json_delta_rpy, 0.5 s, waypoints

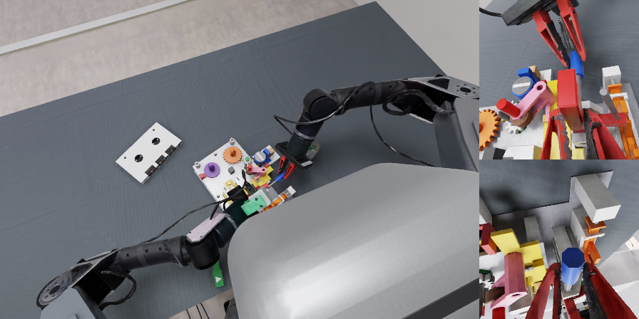R 321 -134 104, -34 43 -83, -94 -23 27, 14. L 294 -40 139, 35 -80 -49, -93 -23 -29, 14. Camera 169 76 773, 34 -15 -93, -40 -91 0

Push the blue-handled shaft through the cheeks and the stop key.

{"right": {"position": {"x": -0.4, "y": 0.6, "z": 0.2}, "rotation": {"roll": 0.0, "pitch": 0.0, "yaw": 0.1}, "grip": 0.12}, "left": {"position": {"x": -27.6, "y": -4.0, "z": -8.5}, "rotation": {"roll": 7.1, "pitch": -26.5, "yaw": -1.7}}}
